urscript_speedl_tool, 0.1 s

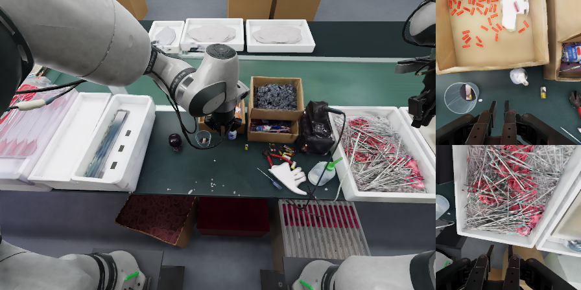R 596 466 357, 9 90 -42, 98 0 21, 25. L 7 609 429, 2 100 6, 99 -1 -13, 17. Camera 702, -2 85 52, 100 2 0

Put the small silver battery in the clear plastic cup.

speedl(in_tool([0.000, 0.000, 0.000, 0.00, 0.00, 0.00]), a=5) # right
rq_move(181) # right
speedl(in_tool([-0.006, 0.144, 0.008, -0.01, 0.08, -0.01]), a=5) # left
rq_move(205) # left
